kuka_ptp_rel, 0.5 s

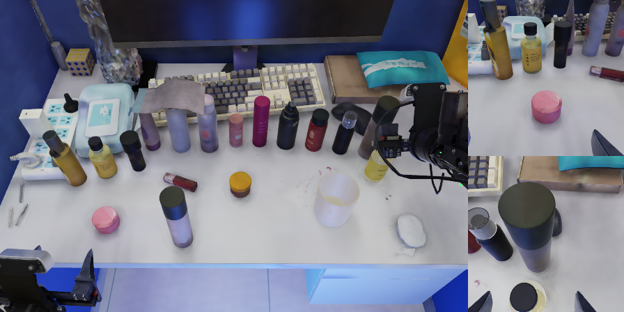R joints -3 97 70 -10 -7 -4, 490 -298 151, 76 8 -64, 11 -99 0, 59. L joints -2 1 1 -10 -2 1, 240 295 114, 97 -3 -23, -3 -100 1, 88. Camera 5 -2 710, 60 3 -80, 4 -100 -1

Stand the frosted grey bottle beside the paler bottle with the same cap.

R: PTP_REL {A1 0.11, A2 3.24, A3 5.05, A4 -2.89, A5 -0.25, A6 -0.50}
R: GRIP(58.7)
